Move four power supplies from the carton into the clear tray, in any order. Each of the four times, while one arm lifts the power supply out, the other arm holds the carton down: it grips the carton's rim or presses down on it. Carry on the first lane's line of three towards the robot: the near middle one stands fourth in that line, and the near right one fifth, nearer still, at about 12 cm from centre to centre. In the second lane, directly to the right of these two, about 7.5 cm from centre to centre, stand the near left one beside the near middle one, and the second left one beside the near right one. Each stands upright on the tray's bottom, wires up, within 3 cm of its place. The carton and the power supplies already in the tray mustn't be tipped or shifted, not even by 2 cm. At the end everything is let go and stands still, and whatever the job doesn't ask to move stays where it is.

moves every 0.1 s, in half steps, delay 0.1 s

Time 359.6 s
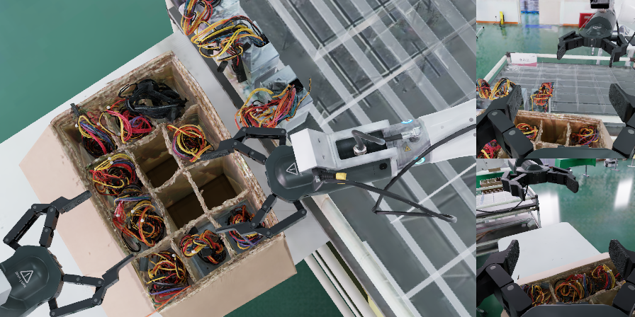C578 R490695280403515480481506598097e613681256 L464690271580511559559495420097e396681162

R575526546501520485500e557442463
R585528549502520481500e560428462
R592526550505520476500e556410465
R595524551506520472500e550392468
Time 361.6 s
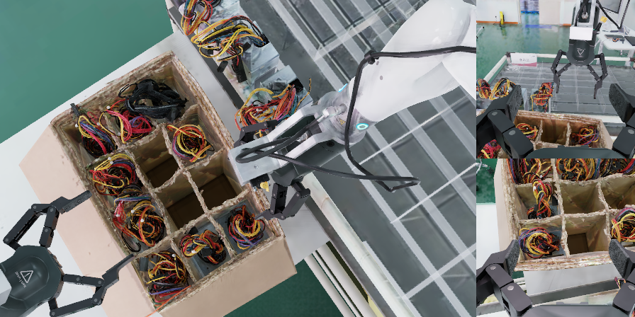C578 R498732283452583473456503590097e570608279 L464690271580511559559495420097e396681162

R455546430491482496500e427524519
R468536445493486497500e446520512
R480520466496492498500e468512507
R490506489e488502501
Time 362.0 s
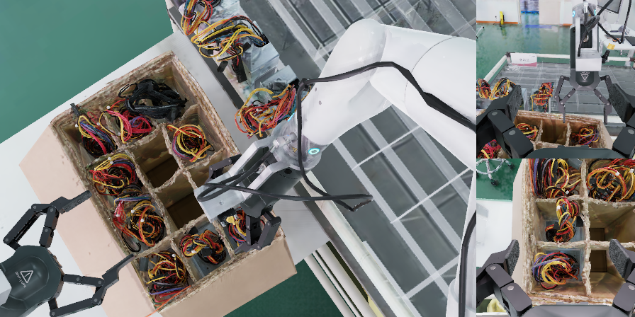C578 R491739272457583465448509585097e559612282 L464690271580511559559495420097e396681162

R497502496
hold
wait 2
R498500499501498498500 L499506497
R498500499504498497500 L498512495499498502500
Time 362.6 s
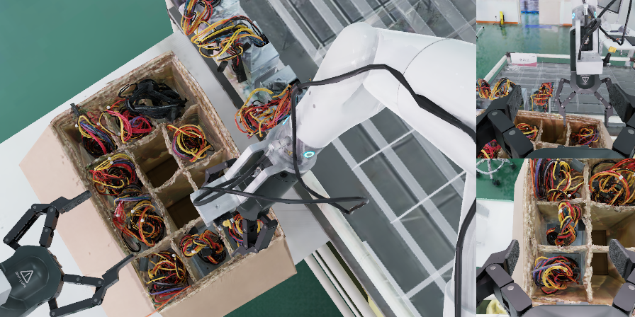C578 R491739271457583465447509584097e557612282 L464690271580511559559495420097e397681162

R497500501506500492487 L493528488499494502494
R499502502508500488487 L488540483500490504494
R497504501511496485475 L483558483496488505485
R496506500513496482482 L479564484495486506488
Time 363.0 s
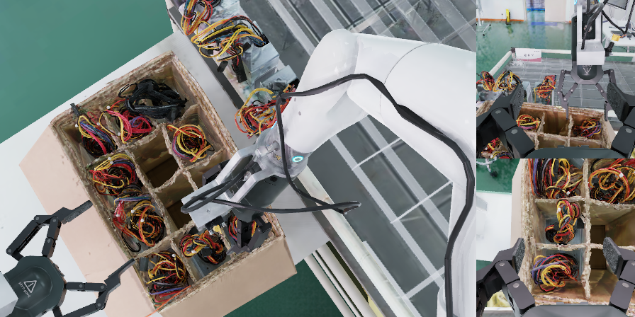C578 R491740272464588469447508585081e550608278 L462698268576514563564497423089e398682155

R496504500509498485488 L483548490497490505492
R496506498509498486480 L478548494496492505483
R498512499509498486482 L471558500495490506485
R495512497511496485487 L467572500491488509489
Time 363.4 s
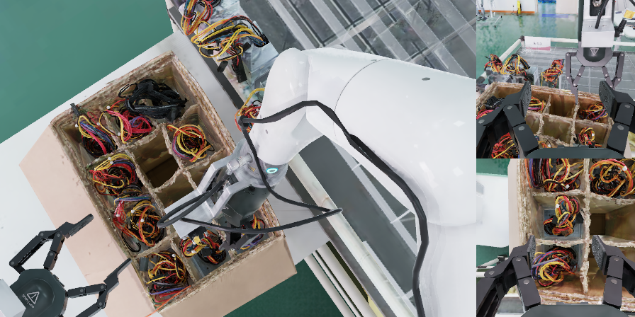C578 R490741271472592474447508585060e541603273 L458707267572518567568498427074e400682149

R495514497510498487487 L463568509491488509481
R495512497508498488489 L460562519490490511483
R496514498507498490493 L458562522489490510488
R496508500504498495500 L475536515495494506500
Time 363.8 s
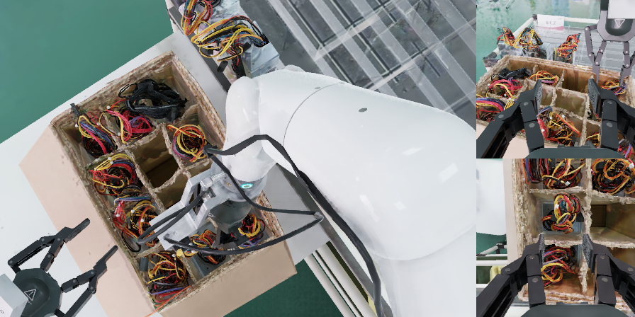C578 R488744271481596480446507584042e530602268 L450722269564528571575498433052e400682148

R496508498502500496495 L474532523492496507483
R496512498502500496495 L466540535489496508484
R495514497503500495500 L454544542490496513488
R496510498 L475528526492498507500
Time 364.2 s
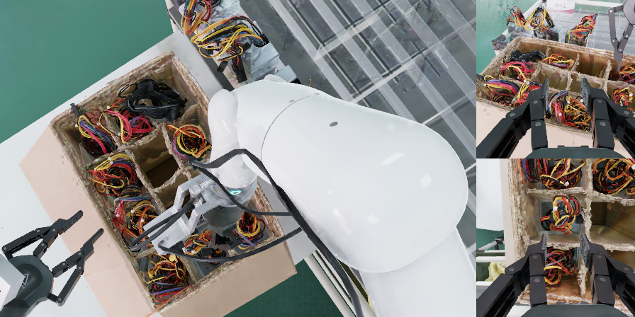C578 R487746271483597481446507584038e527603266 L444729274561535571576498436037e399682152

R496510500 L475522530492500507484
R496512500 L467532542488500507484
R494514499 L457534553487500509489
R496508500 L477520531492500507500
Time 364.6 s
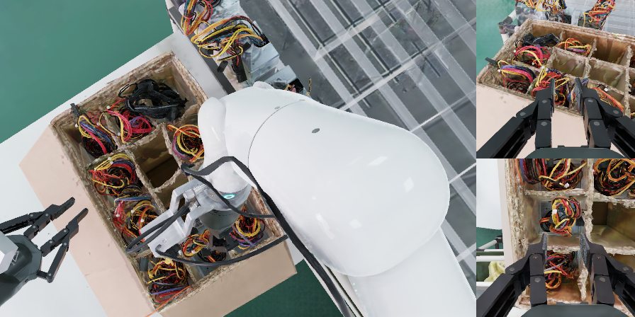C578 R486748270485597481446508584038e524604266 L436736283558545568577497437021e397681164

R496508498 L479516535492500507485
R496512500 L470524545487502509485
R495516496 L462524562486502511491
R497510496 L482514538490502506500
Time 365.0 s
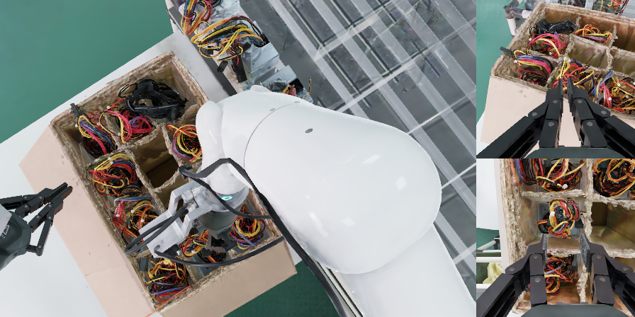C578 R486750270484597482447507584038e523605266 L431740290555553565577496437004e396679176

R497510496 L486512540489502508496
R495514496 L478520552485502513500
R496516494 L480514566484502515500
R497518492 L496516560483500518500
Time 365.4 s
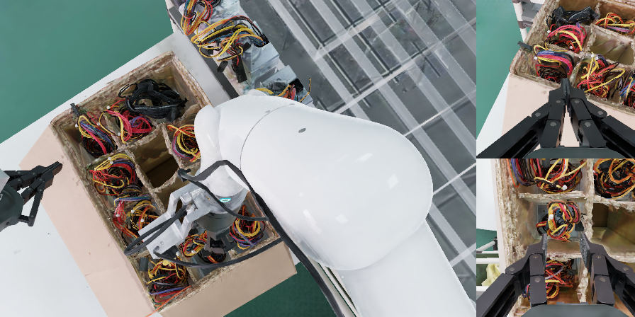C578 R485753270484597482447507584038e522607267 L426743299551562559577496437000e397673193

R497518492 L505518555483498523500
R497512492 L506510538491500518500
R496514494 L504520520498500510500
R496518494 L499536506497498505500
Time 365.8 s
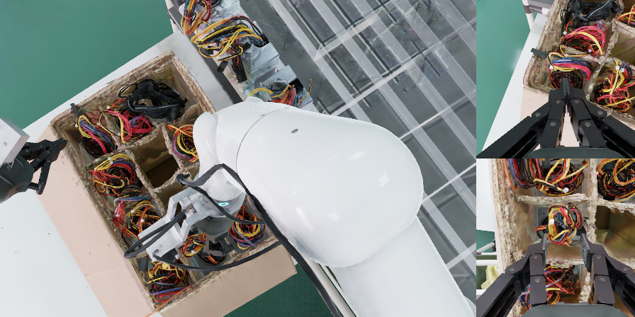C578 R485756269484597482447507584038e521609268 L426747309542573554579500438000e401667206

R497514492 L505532503
R496514494 L506524501
R496516494 L502522501
R496514494 L501520498
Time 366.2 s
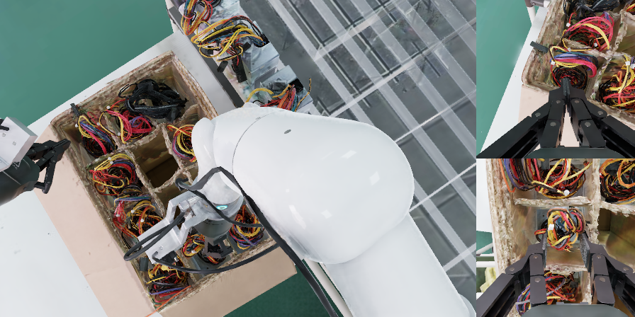C578 R484759268484597482447507584038e520611268 L427752309541574553579500438000e402669206

R495512496 L500514500
R495514496 L499510502
R495514496 L502510501
R494508499e505508509 L502508501
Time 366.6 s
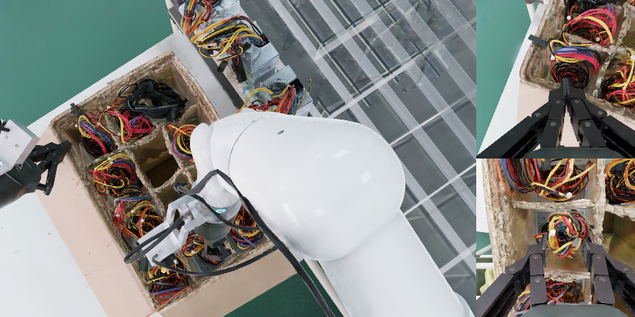C578 R484762267485597481447508584038e519613269 L426754309541574553579500439000e402670206

R494506499e507506508 L503506499
R497508501 L502506496
R497506501502500501463 L502506496
R496502503500500500463 L502506496
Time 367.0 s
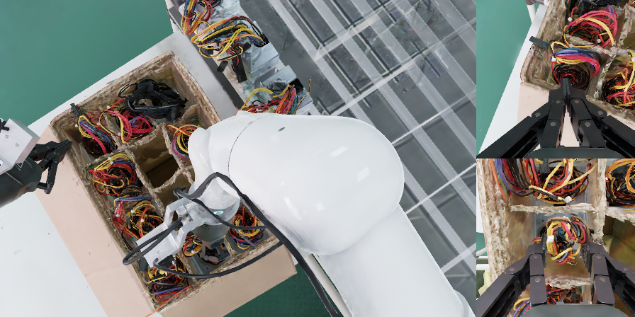C578 R483763267484597482447507584026e520615270 L427754310541574553579500439000e402670207

R499498502500500500474 L502506496
R499498502500500500482 L502506496
R500498500500500500482 L500506496
R499498502500500500482 L500506496
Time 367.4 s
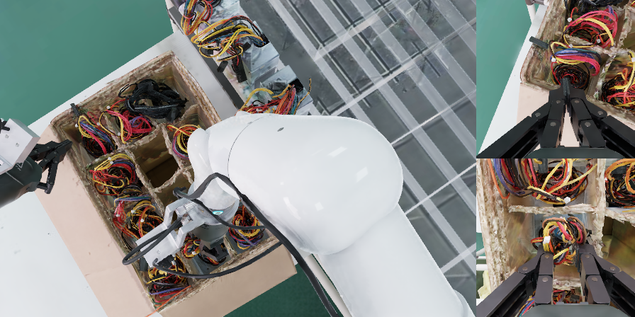C578 R483763267484597482446507584019e519615270 L427754310541574553579500439000e402671207

L502506496
L502506496
L500506496
L500506496
L500506496
L500506496
L500506496
L500506496
L500506496
R497496501 L499506497
R496494500 L499506497
R493490501 L500506496
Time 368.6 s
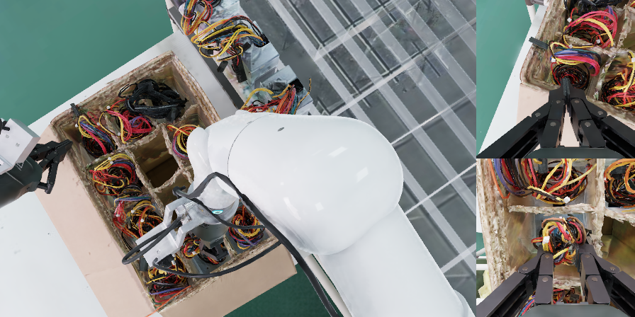C578 R483763267485597481446508584019e519614270 L427754310541574554579500439000e402671207

R488488501 L500506496
R488484501501500503490 L499506497
R486482502 L499506497
R488478503 L500506496
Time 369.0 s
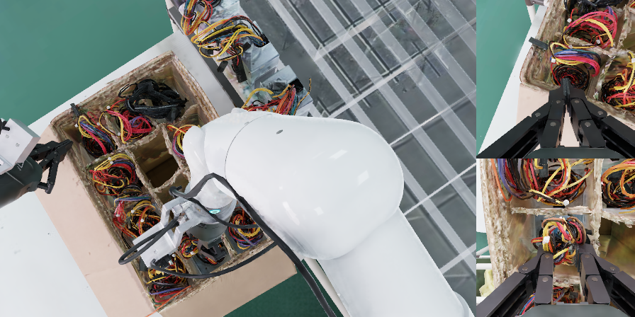C578 R482761267485597481446508584019e519613269 L427754310542573554579500439000e402671207

R489476504 L500506496
R490470502 L499506497
R490466502e516476494 L497506496
R491460500e519474493 L498506495
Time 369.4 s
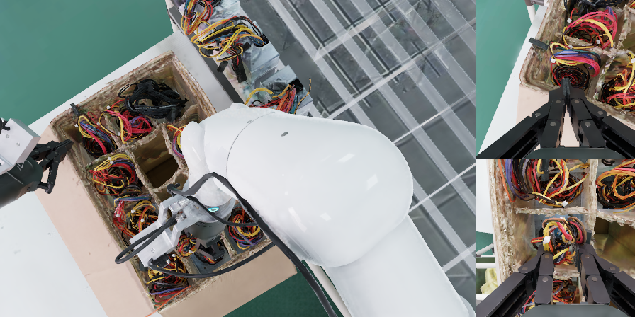C578 R482756267485597482447507584019e520610267 L427754310542573554579500439000e402671207

R493458501 L500506496
R493450501 L497506496
R493444501 L497506496
R491434500 L498506495
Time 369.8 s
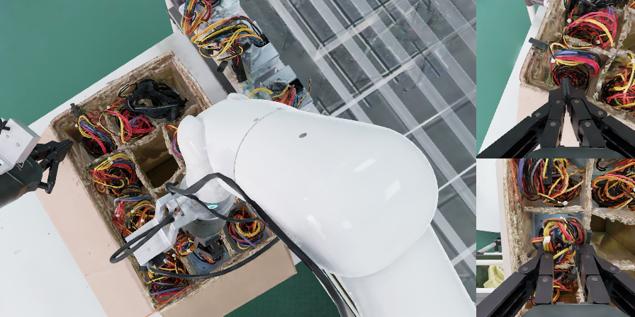C578 R482747267485597482446507584019e523604265 L427754310542573554579500439000e402671207

R493430501 L498506495
R491426500 L497506496
R494426499 L499506497
R494424499 L498506495
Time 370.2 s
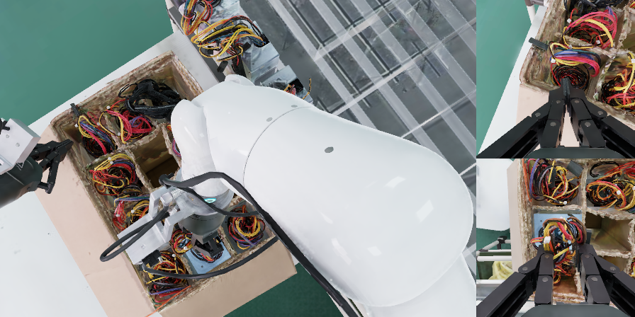C578 R482732268485597482446507584019e527596260 L427754310542573554579500439000e402671207

R494424499 L498506495
R494424499 L497506496
R494424499500500504490 L497506496
R495424497 L498506495
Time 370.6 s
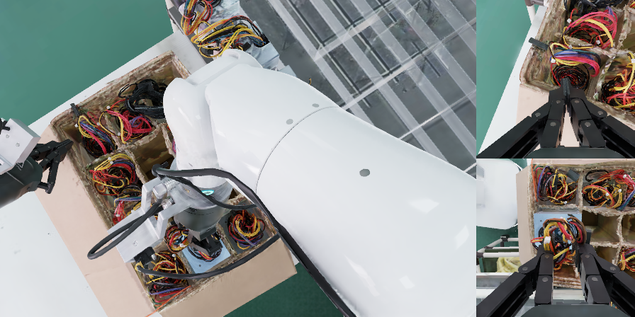C578 R482717268484597482446507584019e530591255 L427754310542573554579500439000e402671207

R495422497 L498506495
R493424497 L498506495
R495424497 L499506497
R495424496 L497506496
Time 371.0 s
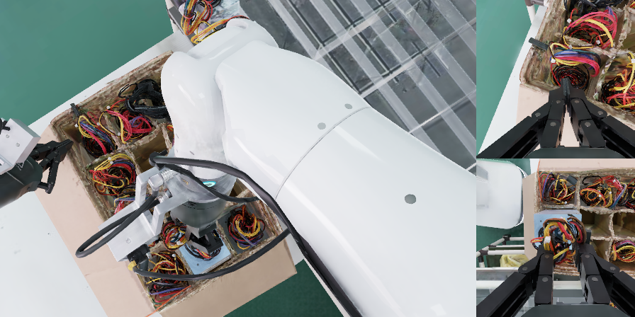C578 R482702268484597482446506584019e533587252 L427754310542573554579500439000e402671207

R495424496 L497504496
R499426497502502505490 L497506496
R504430500502502505490 L497506496
R523444517506506507490 L500504496
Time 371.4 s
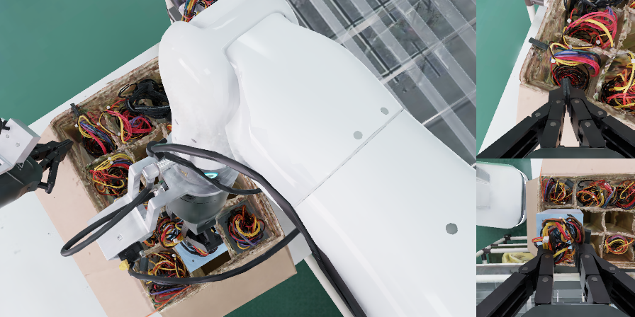C578 R483687268481597484447504585019e536584249 L427754310542573554579500439000e402671207

R537460533507510508490 L499504497
R536476532506510505490 L497506496
R538488536505506504490 L497506496
R547494537504502502490e546496511 L497504496
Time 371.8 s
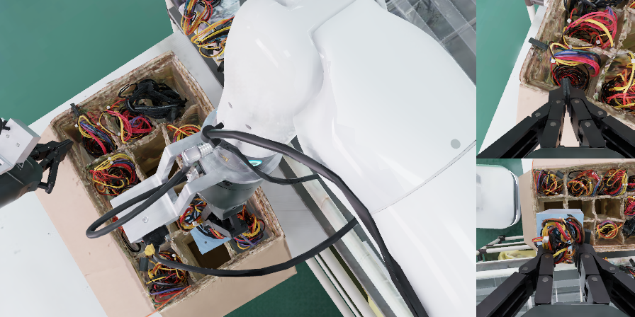C578 R489682273478597489452499588019e543581247 L427754310542573554579500439000e402671207

R559494548506504501490 L497504496
R558500545506502501490 L497506496
R554504541504502500490 L497506496
R559508543504502497490 L497504496
